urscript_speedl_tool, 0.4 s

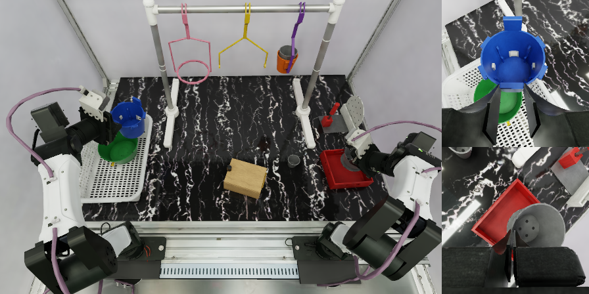R 417 720 365, -35 71 61, 65 -28 70, 3. L -342 606 447, 38 42 83, 88 11 -46, 30. Camera 850, -2 86 51, 100 2 0

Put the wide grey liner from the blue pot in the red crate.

speedl(in_tool([0.001, -0.001, -0.002, 0.00, 0.00, 0.00]), a=5) # right
rq_move(255) # right
speedl(in_tool([-0.065, -0.063, -0.056, 0.35, 0.09, -0.27]), a=5) # left
rq_move(255) # left
